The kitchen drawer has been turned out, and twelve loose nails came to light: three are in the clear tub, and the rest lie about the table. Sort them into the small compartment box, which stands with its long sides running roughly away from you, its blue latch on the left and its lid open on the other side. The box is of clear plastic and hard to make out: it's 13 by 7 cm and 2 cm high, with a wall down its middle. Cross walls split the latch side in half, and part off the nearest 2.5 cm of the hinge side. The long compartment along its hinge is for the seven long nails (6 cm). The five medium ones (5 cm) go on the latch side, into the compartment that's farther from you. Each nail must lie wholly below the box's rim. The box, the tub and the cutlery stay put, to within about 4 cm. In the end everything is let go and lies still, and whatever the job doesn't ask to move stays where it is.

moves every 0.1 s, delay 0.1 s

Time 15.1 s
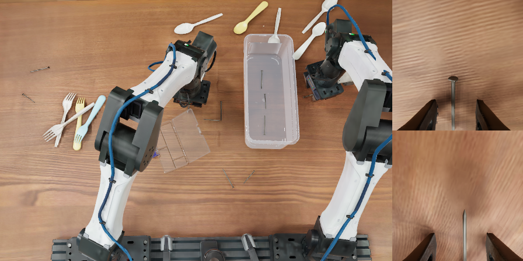C573 R583724351501600501530500405040 L493723344500600499598500482031

R499506494 L498505497499501501469
R499506494 L498505497498500501490
R499506494 L498505497
R500506494 L498505497
R499506494 L498505497
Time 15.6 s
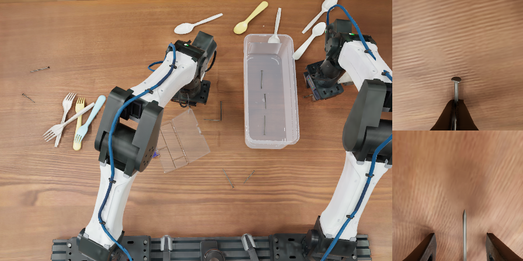C573 R583724351501600501530500405040 L493723344500600499598500481001

R499506494 L498493497
R499506494 L498480497
R499506494 L500457500501500499499
R499506494 L503434508505500497499
R499506494 L507411516512500494499
R500506494 L509394520517499492499
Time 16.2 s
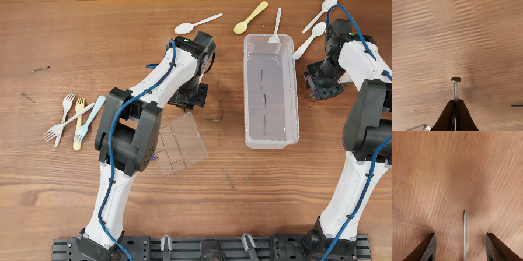C573 R583724351501600501530500405040 L490715339495599488598503481001

R499506494 L508387518519494491499
R499506494 L506388515520489490499
R499506494 L502408508517486491499
R500506494 L499425502513484493499
R499506494 L494456493509484494499
